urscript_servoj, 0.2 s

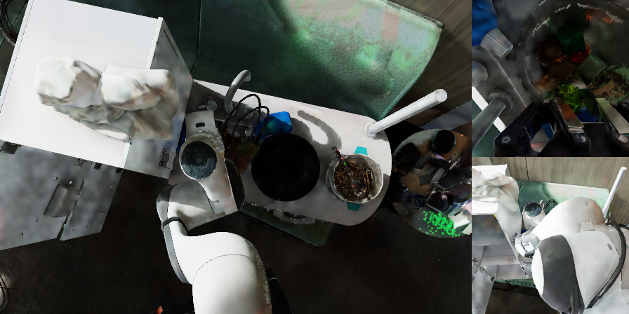R joints -39 30 20 -117 -28 162 -33, 636 -208 25, 30 -10 -95, -52 82 -24, 40. Camera 406 -201 1051, 16 -6 -99, -33 -95 0
servoj([-0.6861, 0.5191, 0.3457, -2.0430, -0.4874, 2.8268, -0.5790])
rq_move(140)

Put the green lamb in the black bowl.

servoj([-0.8049, 0.3344, 0.4661, -2.0907, -0.3524, 2.6757, -0.7342])
rq_move(255)
